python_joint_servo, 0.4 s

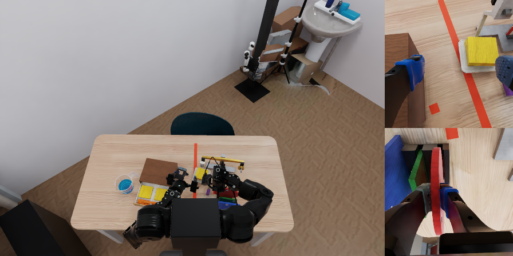R joints 51 40 -74 92 47 29 -80, 243 -130 119, -3 -18 -98, 99 -16 0, 8. L joints -4 -25 40 104 -22 23 27, 302 45 154, 79 -25 -56, -30 -95 1, 82. Camera -180 -2 1279, 57 1 -82, 1 -100 -1
right.servo_j([0.886, 0.692, -1.289, 1.598, 0.824, 0.502, -1.389])
right.gripper.move(0.008)
left.servo_j([-0.077, -0.438, 0.698, 1.808, -0.385, 0.406, 0.470])
left.gripper.move(0.082)

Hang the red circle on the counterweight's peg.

right.servo_j([0.961, 0.759, -1.245, 1.696, 0.921, 0.504, -1.487])
right.gripper.move(0.000)
